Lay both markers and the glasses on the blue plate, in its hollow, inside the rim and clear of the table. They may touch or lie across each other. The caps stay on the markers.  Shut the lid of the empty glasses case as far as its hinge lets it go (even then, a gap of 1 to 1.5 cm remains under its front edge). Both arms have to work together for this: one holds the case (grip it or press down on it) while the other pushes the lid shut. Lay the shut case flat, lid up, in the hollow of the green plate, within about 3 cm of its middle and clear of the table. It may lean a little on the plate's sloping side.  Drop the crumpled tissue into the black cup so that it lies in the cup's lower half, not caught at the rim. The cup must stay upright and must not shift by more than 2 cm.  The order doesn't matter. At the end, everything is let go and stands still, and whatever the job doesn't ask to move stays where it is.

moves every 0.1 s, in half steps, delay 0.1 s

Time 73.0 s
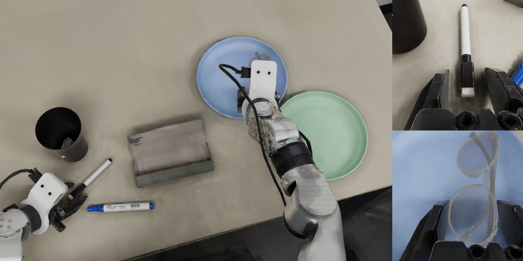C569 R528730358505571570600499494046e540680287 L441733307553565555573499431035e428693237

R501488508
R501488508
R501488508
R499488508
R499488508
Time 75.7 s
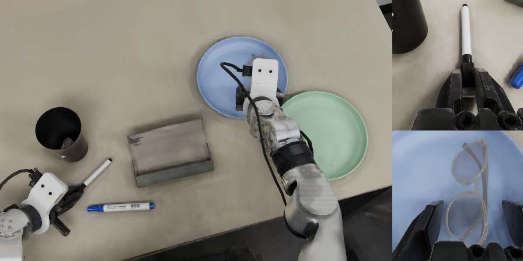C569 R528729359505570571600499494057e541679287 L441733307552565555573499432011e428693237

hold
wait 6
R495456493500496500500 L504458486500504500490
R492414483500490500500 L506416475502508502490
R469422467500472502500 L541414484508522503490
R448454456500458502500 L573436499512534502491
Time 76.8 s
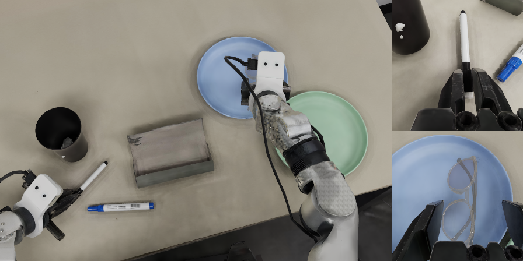C569 R530719359504569573600497497057e547676286 L440726304552566554572500430004e425690235

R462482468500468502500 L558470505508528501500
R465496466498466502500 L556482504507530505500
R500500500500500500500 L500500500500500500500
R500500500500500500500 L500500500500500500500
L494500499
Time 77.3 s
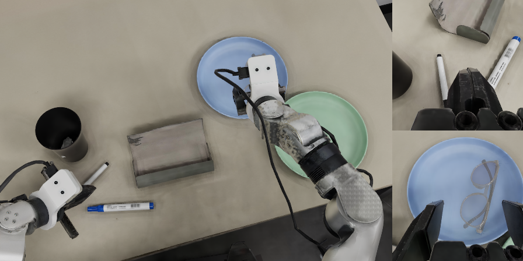C569 R524715354491568573599497516057e554673284 L450720304560564548560503420000e425688236

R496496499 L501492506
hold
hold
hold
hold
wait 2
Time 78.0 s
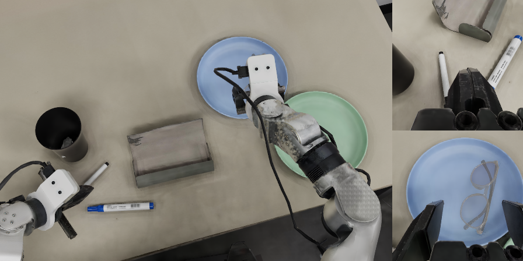C569 R524714354491568573599497515057e553674285 L449720305560564549561503421000e425688236

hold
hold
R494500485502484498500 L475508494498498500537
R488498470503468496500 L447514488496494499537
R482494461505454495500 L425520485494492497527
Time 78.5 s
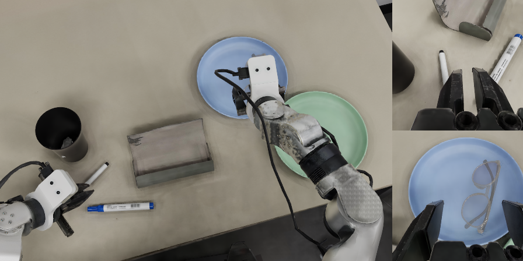C569 R524714353487567573598497520057e555674284 L447720304560564548561502421020e425688236

R476496456505452495500 L419518484494490497508
R478498456505452495500 L447512490496494499500
R478498456505452495500 L477504494
R478496458507452497500 L494500499
R480496457507452497500
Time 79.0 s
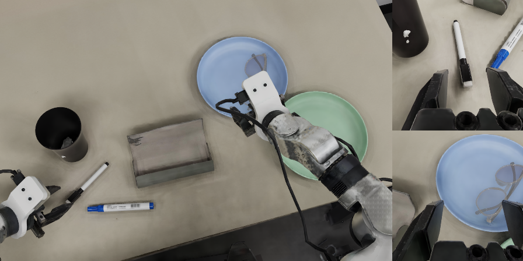C569 R520713344465566567585493552057e563671280 L437723302559565548564499423037e424687235

R480496457505452497500 L496498499
R482496457505454495500
R482496457507454495500
R482494459507454497500
R482494459507452497500
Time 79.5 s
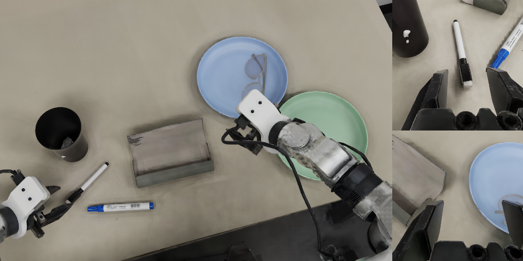C569 R516712335445565553561488578057e567668276 L437723302559565548564499423037e424687235

R486496459507454497500
R486496459507454495500
R486496457507454495500
R488496458507454495500
R486492459507454497500
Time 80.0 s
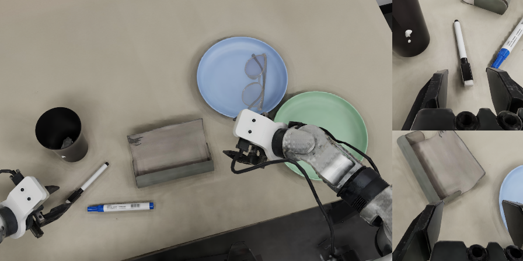C569 R512711324430565530526483595057e569667275 L436723302559565549564500423037e424687235

R492494474504470499500e503508496
R493492479504474499500e502508498
R491492478504474499500
R489490478506472499500
R492494487504482501500
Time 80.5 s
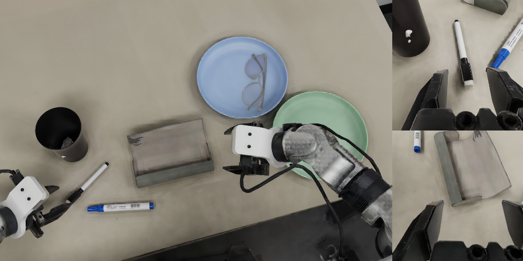C569 R510710318426566516504481598057e569668274 L436723302559565549564500423037e424687235

R493494491504486501500
R494494489502486500500
R492494487502482500500
R492494487502482500500
R494496487504482501500
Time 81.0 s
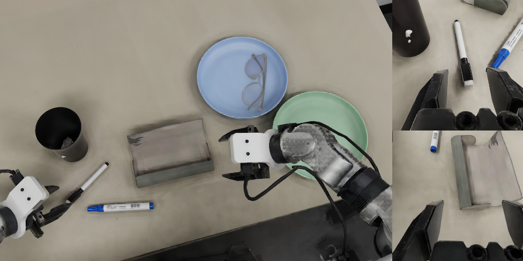C569 R509710315425566507490479597057e569668275 L436723302559565549564500423037e424687235

R495496491502488500500
R496496497
hold
R500496502
R498496502
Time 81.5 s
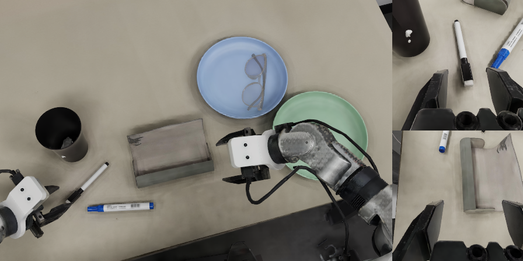C569 R508710313426567502484479596057e568668275 L436723302559565549564500423037e424687236

R498496502
R499496504
R499496504
R500496502
R498496502
R498496502
R499496504
R499498504
R499498504
R497496504
R498496502
R500496502
R499498504
R499498504
R499498504
hold
R499498504
R500496502
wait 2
R499498504
R499498504 L507518505
L513530510500498500500
L512538512
L511532510
L509528509
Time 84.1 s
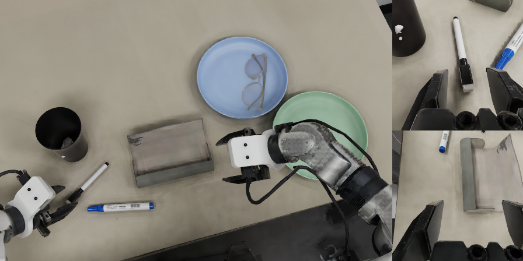C569 R508710313425567502483479596057e568668275 L438727303559564549565499424037e426690237

L507522507
L505520505
L504518503
L504520503
L501520504
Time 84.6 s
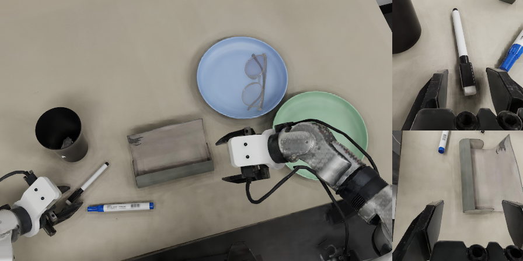C569 R508709313425566502484478596057e568668275 L439732304558565549565499424037e427692238

L502514502
L502508500
L504506499
L504506499
L504506499
L504506499
L504504499
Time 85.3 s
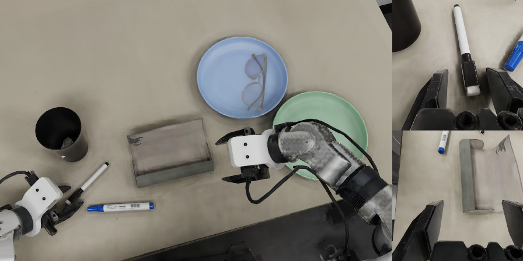C569 R508709313425566502484478596057e568668275 L439733304558564550565500424037e428693239

L502504498
L502504498
L500504498
L500504498
L500504498
L500504498
L500504498
L500504498
L500504498
L500504498
L500504498
L500504498
L500504498
L500504498
R500500500500500500492 L500504498498498500463
R500500500500500500492 L500504498498498500463
R500500500500500500495 L503504496496500497477
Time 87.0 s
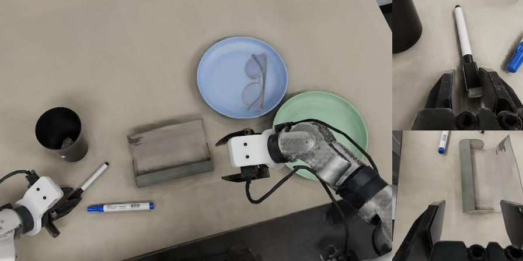C569 R508709313425566502484478596052e568668275 L439733305558564550565501424017e428693239

L503504494496500497489
L503504494496500497489
L503504494498500500489
L503504494
L503504496
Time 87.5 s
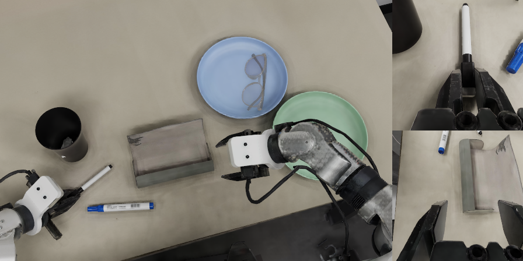C569 R508709313425566502484478596049e568668275 L439733305558564550565500424011e428692239

L501504496
L499504496
L501504496
L501504496
L501504496
L501504496
L501504496
L501504496
L501504496
R492500499 L502474488498502500490
R486500500500498500500 L505446481498506500490
R482500499498496500500 L513418482504508499490
R490502501 L512430498509506497490
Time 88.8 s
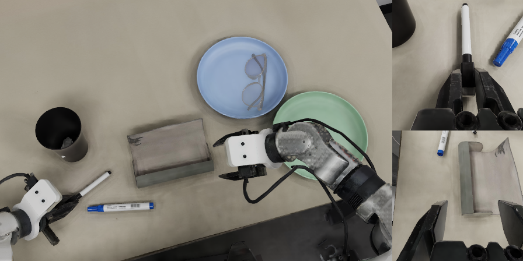C569 R506709313425566502483478596049e567668276 L439730301558567547564498423011e426690237

R492504501 L537446510510512498490
R488504500498498498500 L558454519514520500490
R484502500496496497500 L573450523516528504490
R490502501 L554462516514520504490
R492504501 L555470514512520504490
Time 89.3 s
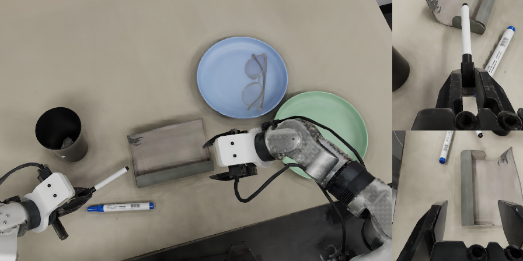C569 R502709313424565498480480596049e565669278 L449720303564564542554502416011e425687237

R486504500498498500500 L564474516514524504490
R482502499498496500500 L572472521515528506490
R482502501 L572474519515530506490
R484502502498496498500 L574474517515530506490
R484502500 L572474517515530506490
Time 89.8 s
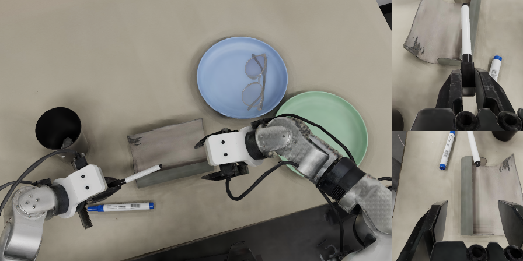C569 R498709313424565495478481596049e562670280 L464716306569564535537510408011e426688243

R470510498496494497500 L545482511510518503490
R460516498496494497500 L517488507506508503490
R460520500496494497500 L503490505
R471516502 L503486505506502501490
R479516503 L503486507508502499490
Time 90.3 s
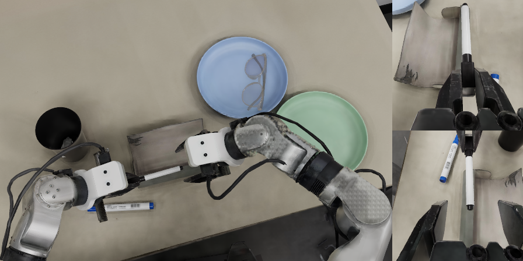C569 R490711312424564490473484595049e556672284 L471715307571565529527513405011e428688248

R484516502 L503486507508502499490
R488516502 L501486506506502499490
R492514501 L501486508
R492516501 L501486508
R492516501 L501486508506500499490
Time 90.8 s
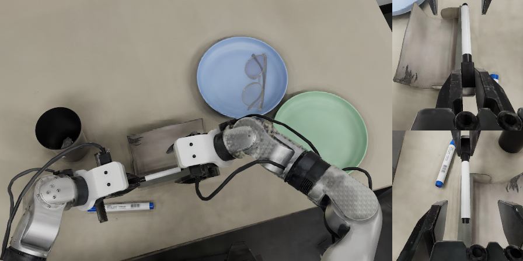C569 R486713312424564490474484595049e553674285 L471715307571564529527513405011e428688248

R490516499 L503486507506500499490
R496514499 L503486507506500499490
R500512498 L501486506506500499490
R504508501 L501486508506502499490
R502508498 L501486508506502499490
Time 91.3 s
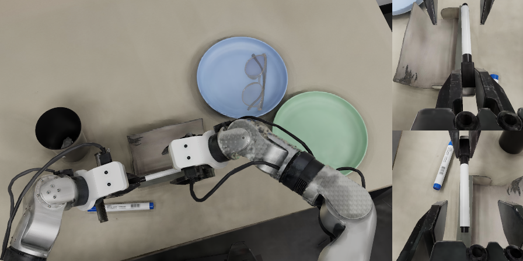C569 R484715312424565490474483595049e552675285 L471715306571565529527513405011e428688248

R502506498 L501486508506500499490
R502506498 L503486507506500499490
R502506498 L503486507506502499490
R502506498 L501486506506502499490
R502506498 L501486506506502499490
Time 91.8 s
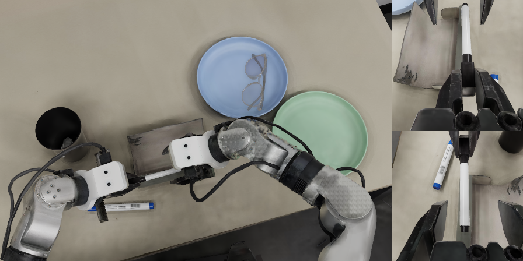C569 R484715312424565491474483595049e552675285 L471715307571565529527513405011e428688248

R502506498 L501486506508502499490
R502506498 L501486508506500499490
R502504498 L501486508506500499490
L501486508506500499490
L501486508506500499490
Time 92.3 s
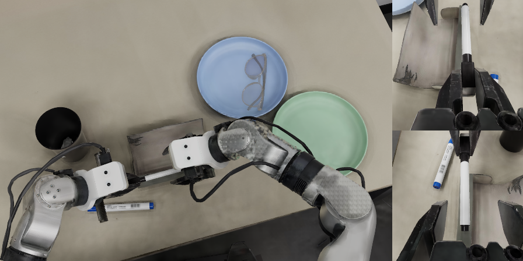C569 R484715312425565491474483595049e551675285 L471715306571565529527513405011e428688248

L501486508506500499490
L501486506506500499490
L501486506506502499490
L503486507506502499490
L501484508506502499490
L501484508506500499490
L501486508508500499490
L503486509508500499490
L501484508508502499490
L501484506506502499490
L501484506506502499490
L501486508506500499490
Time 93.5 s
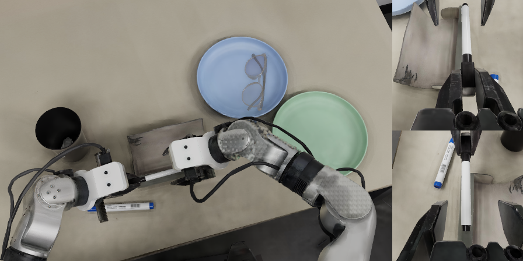C569 R484716312425565490474484595049e552675285 L471715306571564529527514405011e428688248

R500500500500500500460 L501484508506500499490
R500500500500500500460 L501484508506500499490
R500500500500500500465 L501484508506500499490
R500500502500500500485 L501484506506502499490
R499498504502502500492 L503484505506504499490
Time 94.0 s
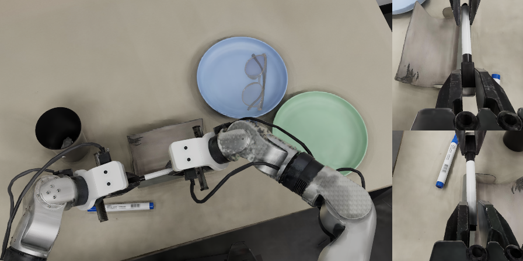C569 R484716311425565489473485595008e552675285 L471715307570564530528514405011e428688248

R499498504502502500492 L503484505506504499490
R499498504502500500492 L503484505506504499490
R499498504 L503484505506502499490
R499498504 L503484505506502499490
L503486505506502499490
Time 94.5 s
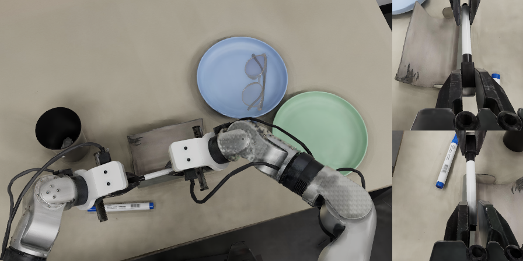C569 R484716311425565489473484595008e552675285 L471715307570565530528514405011e428688248

R499498504 L503486505506502499490
R499498504 L503486505506502499490
L503486505506502499490
L503486505504502499490
L503486505
L503488505
L503488505
L503488505
L503488505
L504488503
L504490503
L504490503
L504490503
L504490503
L504490503
L506490503
L506492503
L506492503
L506492503
L504492503504502499540
L504492503504502499540
L502498502502500498535
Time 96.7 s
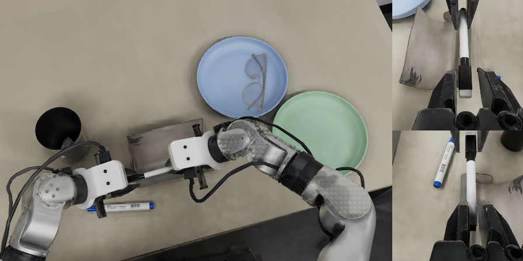C569 R484716312425566491473483595008e551675285 L471713307571564530526516405030e428688248

R499498496 L498504500498498500515
R499498496 L498504500
L496506501
L496506501
L496506501
R525498506498506502492 L475490490503498505500
R553498514497514504492 L453472477509498505500
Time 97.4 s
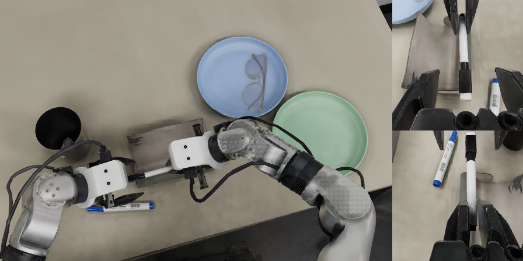C569 R485716312426566491474483595008e552675285 L471712307571563530525517405054e428687247

R558496515497516504492 L450464472511500506500
R538492518497524506492 L465468475523502509500
R521490523497534506492 L475476478534504513500
R516494529495544503492 L481484477542504518500
R514494530495546503492 L483484481544504519500
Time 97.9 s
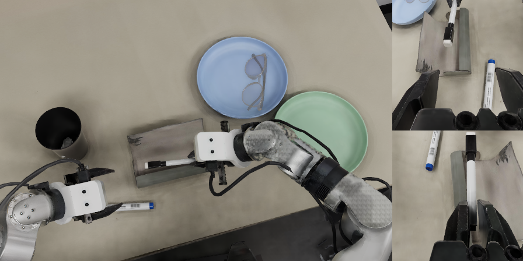C569 R495716316424565504492485599008e559674282 L463706301568563538521532408054e423683238

R514496530495548503492 L485484482545504521500
R516496531495548503492 L484484483545504521500
R516496531495548503492 L484484483547504521500
R518496531495548503492 L482484483545504521500
R519496533495548503492 L481484481545504521500
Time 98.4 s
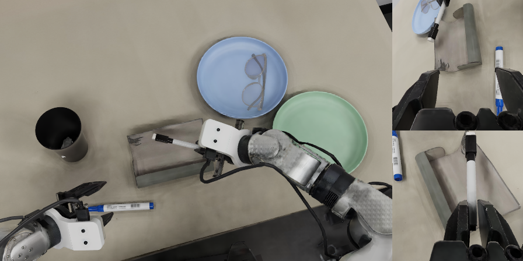C569 R497716323428564528527488595008e562674280 L460704296561557555511563423054e422682225

R519496533495548503492 L483484481545506523500
R521496534495548503492 L483486481545504523500
R519498533495546503492 L483488481545504521500
R519500533493546503492 L481490479543504521500
R521500535495546503492 L481490477541504522500
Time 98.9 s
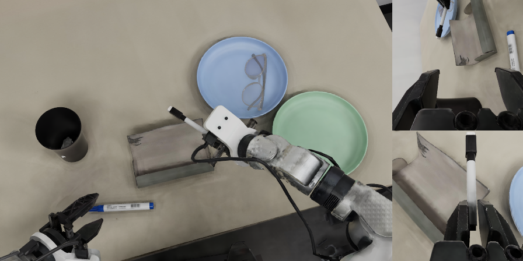C569 R502716330441563550559491580008e562675279 L457701291556544570497585448054e425683215

R524502540495548503492e485524504 L479492477541504522500
R524502540495548503492e481526505 L481494475541504522500e531534466
R530502545496548501492 L487502482524502514500e521526479
R533502547496548501492 L492508489507500507500
R533506549496548501492 L495510495
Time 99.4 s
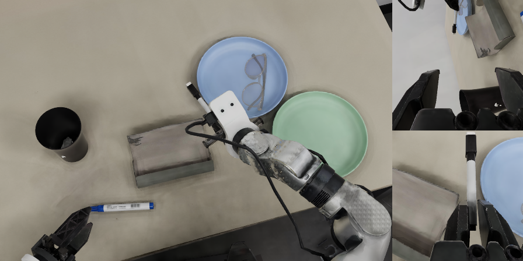C569 R506717339461564566583495555008e558680281 L455697287554530579482595475054e430689209

R533506549495548503492 L494510497
R534502554497548504492 L494512497
R534500556499548504492 L494512497
R532500553498548502492 L496510497
R535502552498548502492 L496510497
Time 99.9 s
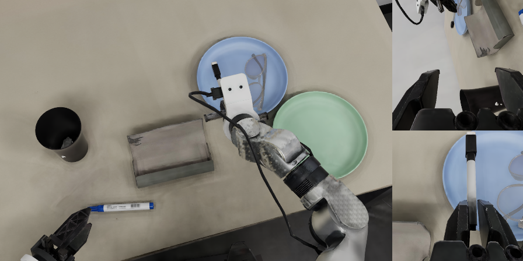C569 R512719349484567573597498523008e550682283 L455697287554531578481595476054e429689209

R532514545498542502492 L496510497
R531524539500536500492 L497510495
R526524532500528498492 L496510497
R519510523503516496492 L496510497
R514508514505506497492 L496510497
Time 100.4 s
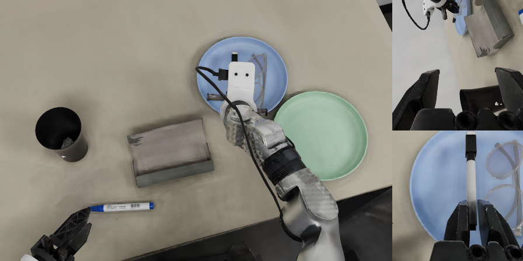C569 R517725356503569572600501495008e540682286 L455697287554531578481595476054e429689209

R507510507 L496510497
R499514504 L496510497
R500516502 L496510497
R500514502 L496508497
R500514502 L498506498
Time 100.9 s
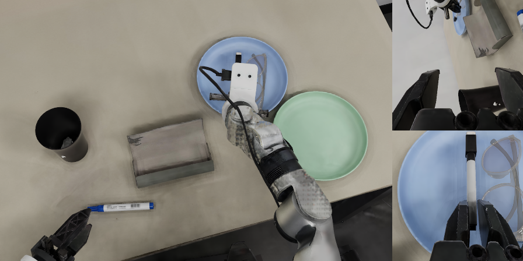C569 R518728357504569573600501493008e538683286 L454698287554531578482595475054e429689208

R500516502
R502512502
R504504503
hold
hold
